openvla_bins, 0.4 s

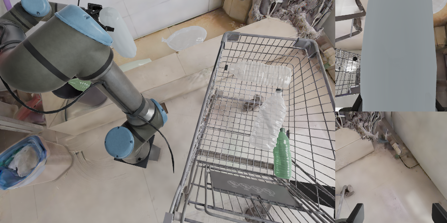R 852 -83 461, 21 -22 95, 97 18 -17, 88. L -244 -400 884, 91 -2 42, -16 -94 30, 79. Camera 1360, -11 -26 -96

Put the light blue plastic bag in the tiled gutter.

128 128 128 128 128 128 255 61 108 221 128 129 125 124
